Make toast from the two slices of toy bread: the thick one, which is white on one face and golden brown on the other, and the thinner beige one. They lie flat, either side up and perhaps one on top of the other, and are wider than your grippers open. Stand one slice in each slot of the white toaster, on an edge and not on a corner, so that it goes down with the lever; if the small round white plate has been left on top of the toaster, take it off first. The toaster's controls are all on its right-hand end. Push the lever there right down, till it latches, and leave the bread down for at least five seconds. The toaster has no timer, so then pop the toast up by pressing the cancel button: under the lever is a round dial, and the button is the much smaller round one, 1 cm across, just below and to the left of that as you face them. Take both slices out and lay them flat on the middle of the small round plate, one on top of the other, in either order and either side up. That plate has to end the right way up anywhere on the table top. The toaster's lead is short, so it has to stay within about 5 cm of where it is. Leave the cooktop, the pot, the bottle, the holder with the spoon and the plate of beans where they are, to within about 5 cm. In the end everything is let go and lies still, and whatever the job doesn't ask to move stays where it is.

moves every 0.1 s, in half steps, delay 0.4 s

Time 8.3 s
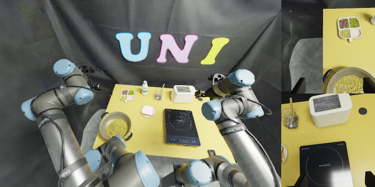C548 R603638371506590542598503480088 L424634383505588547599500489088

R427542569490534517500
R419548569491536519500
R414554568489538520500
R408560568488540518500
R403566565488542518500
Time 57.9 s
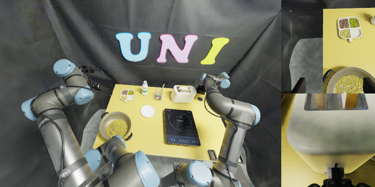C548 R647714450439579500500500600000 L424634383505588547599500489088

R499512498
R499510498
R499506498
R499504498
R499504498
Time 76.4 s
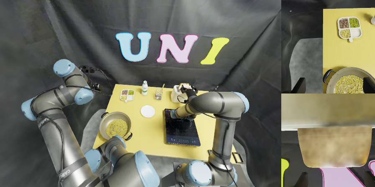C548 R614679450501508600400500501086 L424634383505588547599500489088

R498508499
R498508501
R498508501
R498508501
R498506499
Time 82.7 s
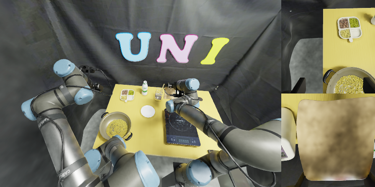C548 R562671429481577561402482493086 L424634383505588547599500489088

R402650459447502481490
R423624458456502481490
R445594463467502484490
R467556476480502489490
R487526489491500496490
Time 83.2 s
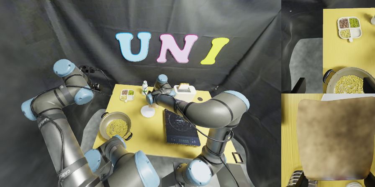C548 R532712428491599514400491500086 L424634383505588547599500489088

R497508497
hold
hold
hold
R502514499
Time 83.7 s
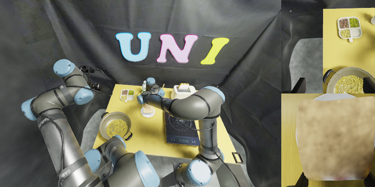C548 R522728422500600494400500502086 L424634383505588547599500489088

R500526500
R500534500
R500528500
R500522500
R500516500
R500514500
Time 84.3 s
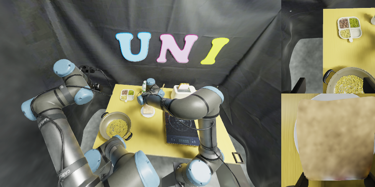C548 R522730422500600494400500502086 L424634383505588547599500489088

R501510498
R502508499
R502506499
R500504500500502500514
hold
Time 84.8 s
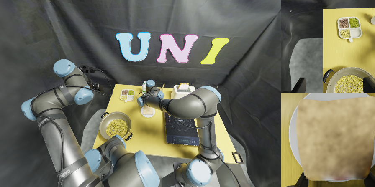C548 R522735422500600494400500502086 L424634383505588547599500489088

hold
hold
R499494504
R500488508
R499480511
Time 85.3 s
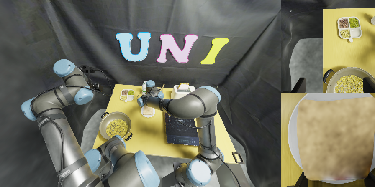C548 R522736422500600494400500503087 L424634383505588547599500489088

R501478510
R501458510
R501440510
R500452506
R499476504
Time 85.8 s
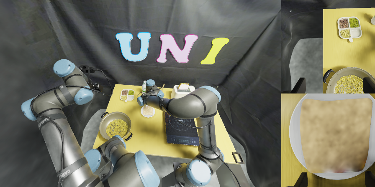C548 R522734423500600493400500503088 L424634383505588547599500489088

R501496502
R501496502
hold
hold
hold
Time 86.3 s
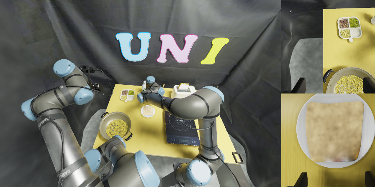C548 R522727424500600493400500503088 L424634383505588547599500489088

R533476508514500507500
R564456514529498515500
R591440517540498518500
R588440518542498518500
R589440518541500514500
R590442520543500514500
R590442520542500512492
R589442518544500509492
R588442518543502505492
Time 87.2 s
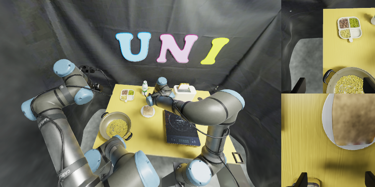C548 R535717427490598514401490501088 L424634383505588547599500489088

R588442518543504505500
R588442518542504503507
R589442516544504503507
R567458511533502500507
R546474509522502498500
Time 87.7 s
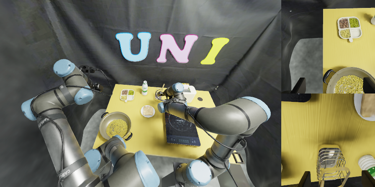C548 R557702432482585549402482495079 L424634383505588547599500489088

R528488505514502498500
R528488505514502498500
R530488504515502500500
R529488507514502498500
R519496503508502500500
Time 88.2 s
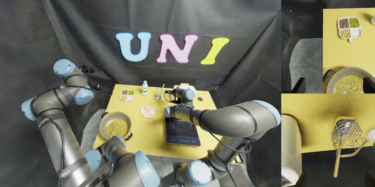C548 R573692435482569570402482493086 L424634383505588547599500489088

R519498503508502498500
R526498504510502499500
R533496506516502498500
R533496506516502498500
R530498504515502496500
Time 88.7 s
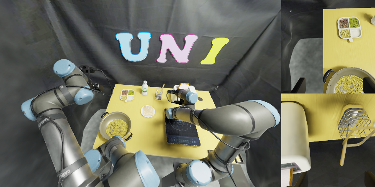C548 R578689437484561577402483492086 L424634383505588547599500489088

R526498504512502497500
R526500504512502497500
R528502505512504499500
R533502506516504498500
R533502506516504498500
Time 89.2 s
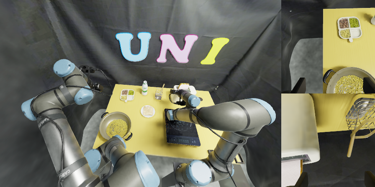C548 R585687438486552584401486492086 L424634383505588547599500489088

R535502505515504496500
R523504502510502497500
R524504504510502497500
R526502504512502497500
R533504506515504496500
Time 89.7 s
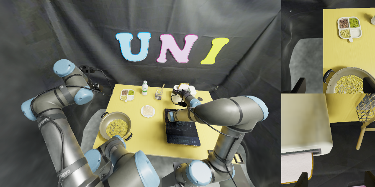C548 R592686439489542590401489493086 L424634383505588547599500489088

R533502506517504495500
R533502508515506496500
R524502504510504497500
R522502505510504497500
R524502506513504495500
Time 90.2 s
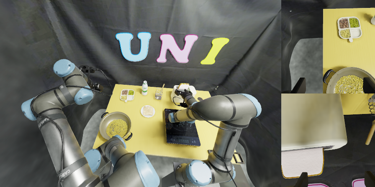C548 R597686440491534594401491494086 L424634383505588547599500489088

R533502508517504493500
R535502507515506494500
R533502506515504496500
R524496514512504497500
R520492520510502497500
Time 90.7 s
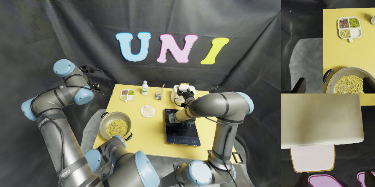C548 R604685442496522597400495497086 L424634383505588547599500489088

R515488525508502498500
R515490525507502496500
R515490525505502497500
R511494518
R506474546
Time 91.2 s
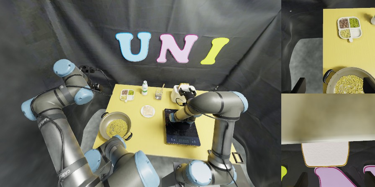C548 R610684445500512599400499500086 L424634383505588547599500489088

R502452578
R501454566
R501482527
hold
hold
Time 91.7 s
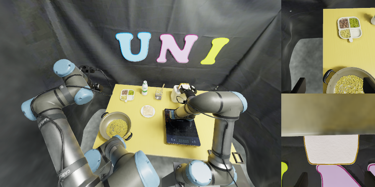C548 R612680452501509600400500501086 L424634383505588547599500489088

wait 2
R503506505502502501500
R505510511503502503500
R508514516503502505500
R506512515502500506500
R507512513
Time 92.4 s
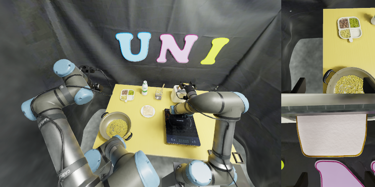C548 R613676458501509600400500501086 L424634383505588547599500489088

R505510511501500504500
R504510509
R504508507503500503500
R503508503
R501510502
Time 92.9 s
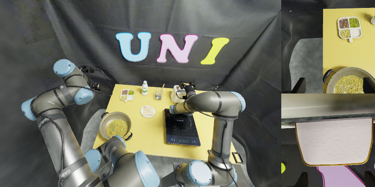C548 R614678461501507600400497502086 L424634383505588547599500489088

R500510500
R500510500
R498508501
R498508501
R498508501
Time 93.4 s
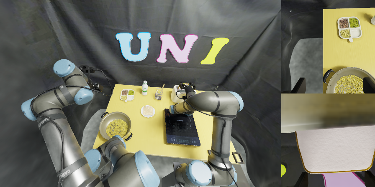C548 R615679462501506600400496501086 L424634383505588547599500489088

R500508500
R500508500
R498508501
R498508501
R498506501
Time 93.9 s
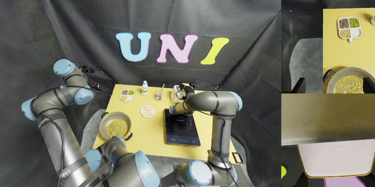C548 R615681462501506600400496502086 L424634383505588547599500489088

R501508502
R501508502
R500510500
R500508500
R500508500
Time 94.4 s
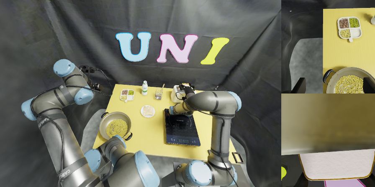C548 R614682462501506600400496501086 L424634383505588547599500489088

R500506500
R500504500
hold
hold
hold
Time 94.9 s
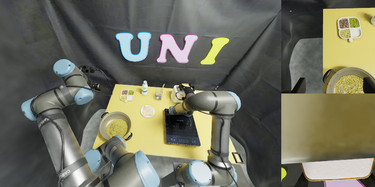C548 R614683462501506600400496501086 L424634383505588547599500489088

hold
hold
hold
R500500500500500500494
R500500500500500500494
R500500500500500500494
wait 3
R500500500500500500506
R500500500500500500506
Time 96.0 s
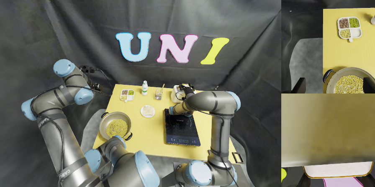C548 R614684462501506600400495501081 L424634383505588547599500489088

R500500500500500500506
hold
hold
hold
hold
hold
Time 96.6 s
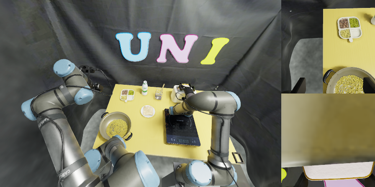C548 R614684462501506600400495501087 L424634383505588547599500489088

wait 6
R492468486497500495500
R484436471493500489500
R487440473496500491500
R493470489
hold
hold
hold
hold
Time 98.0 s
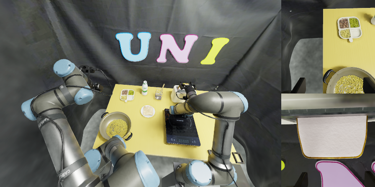C548 R613676458502509600400500502087 L424634383505588547599500489088

R503502505501500502500
R505508511501500504500
R508512514502500506500
R507512513
R507510511503500503500
R505508511
R504508509503500503500
R506506507
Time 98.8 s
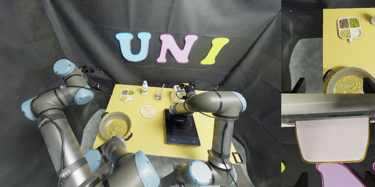C548 R613677460501508600400498502087 L424634383505588547599500489088

R505508503
R502506501
R500508500
R500508500
R500508500
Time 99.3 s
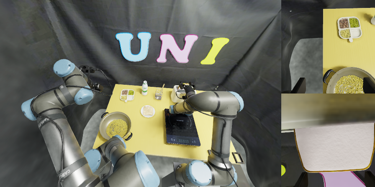C548 R614679462501507600400496501087 L424634383505588547599500489088

R500506500
R500504500
R500506500
R499506498
R499506498
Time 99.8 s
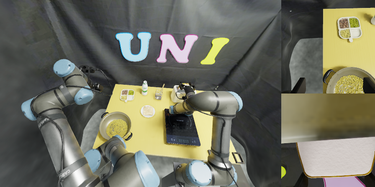C548 R614681462501507600400496502087 L424634383505588547599500489088

R499504498
R500506500
R500508500
R500508500
R500508500
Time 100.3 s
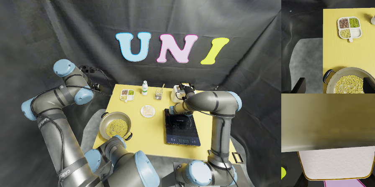C548 R614682462501506600400496502087 L424634383505588547599500489088

R500506500
R500506500
hold
hold
hold
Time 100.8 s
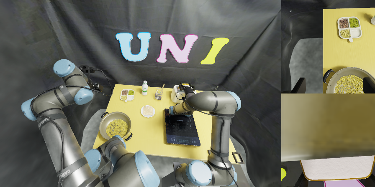C548 R614683462501506600400496502087 L424634383505588547599500489088

hold
R500500500501500502494
R500500500501500502494
R500500500500500500494
hold
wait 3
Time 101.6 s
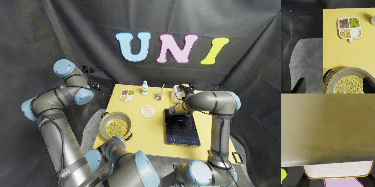C548 R614684462501506600400495502081 L424634383505588547599500489088

R500498500500500500506
R500498500500500500506
R500498500500500500506
hold
hold
hold
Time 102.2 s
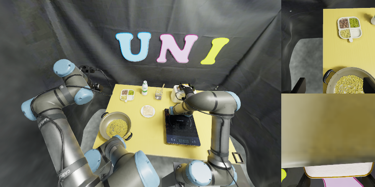C548 R614684462501506600400495502083 L424634383505588547599500489088

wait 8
R494468485497500495500
R486438469495500489500
R488442472496500491500
R495476489
hold
hold
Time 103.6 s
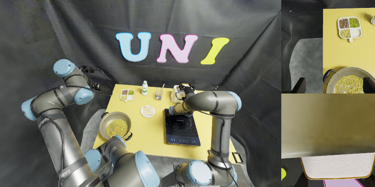C548 R614681460501508600400497502087 L424634383505588547599500489088

hold
R502506506501500502494
R505510511501500504494
R505512513503500505494
R505512511503500505507
R503512510503500505507
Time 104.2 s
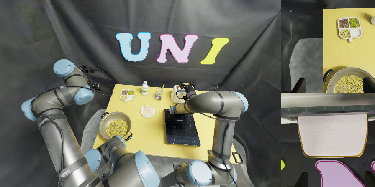C548 R613676458502509600400500502087 L424634383505588547599500489088

R503510510501500504507
R504508509501500504500
R504506507
R501510504
R500510500
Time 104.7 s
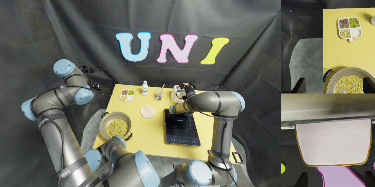C548 R613678460501507600400496501087 L424634383505588547599500489088

R500510500
R500508500
R500508500
R500508500
R498506501
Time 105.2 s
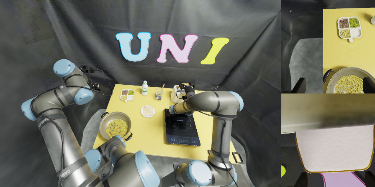C548 R614680461501507600400495501088 L424634383505588547599500489088

R498506501
R498506501
R500508500
R500506500
R500506500
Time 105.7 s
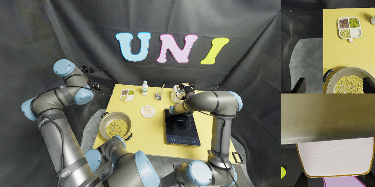C548 R614681461501507600400495501088 L424634383505588547599500489088

R498506501
R498508501
R500506500
R500506500
R500506500
